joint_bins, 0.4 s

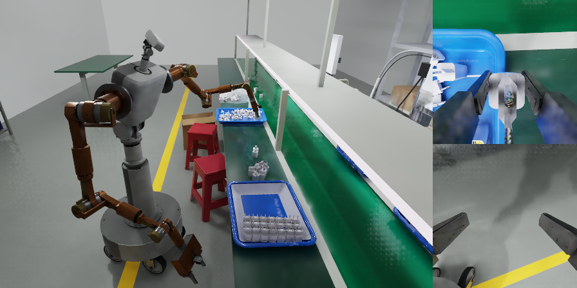R joints 115 -88 -68 -78 11 51 -7, 605 -443 -189, 49 -2 -87, -1 -100 1, 84. L joints 61 49 -116 -80 -38 83 -8, 619 868 96, 35 11 -93, 28 -96 0, 32. Base. Head 48 45. Camera 922 -1166 857, -28 85 -45, 95 31 0

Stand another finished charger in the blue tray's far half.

128 128 128 128 128 128 128 254 131 127 118 166 123 103 159 0 128 128 128 128 128
